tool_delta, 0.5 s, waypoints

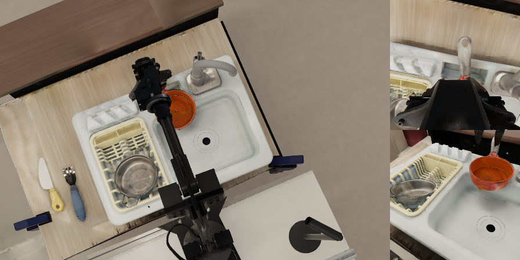R -98 1296 308, -2 100 1, 83 1 55, 31. Camera 1444, 0 99 17, 100 0 0

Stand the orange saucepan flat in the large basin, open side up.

R513514503499503492502
